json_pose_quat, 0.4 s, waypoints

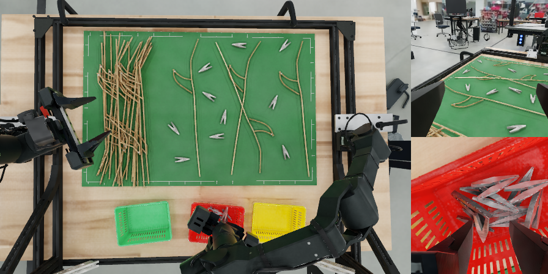R -233 -62 46, 3 -3 -100, 48 88 -1, 31. L 62 229 194, 41 -91 -8, -91 -41 0, 80. Camera 0 0 703, 2 -3 -100, -1 -100 3
{"right": {"position": [-0.233, -0.062, 0.046], "rotation": [0.019, 0.247, 0.969, -0.012], "gripper": 0.031}, "left": {"position": [0.062, 0.229, 0.194], "rotation": [0.368, 0.616, -0.399, 0.571], "gripper": 0.080}}

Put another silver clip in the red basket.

{"right": {"position": [-0.234, -0.061, 0.093], "rotation": [0.019, 0.247, 0.969, -0.011], "gripper": 0.032}, "left": {"rotation": [0.368, 0.615, -0.400, 0.571]}}
